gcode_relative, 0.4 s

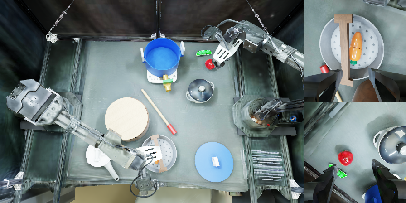R 216 -288 151, -1 -1 -100, -76 66 0, 62. L -187 29 120, 8 -26 -96, -25 93 -27, 38. Camera -211 12 924, 29 1 -96, 2 -100 0

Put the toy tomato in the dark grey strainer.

T1 G91 G1 X26.5 Y-19.7 Z-18.9 A0.3 B0.4 C9.1 S63.2
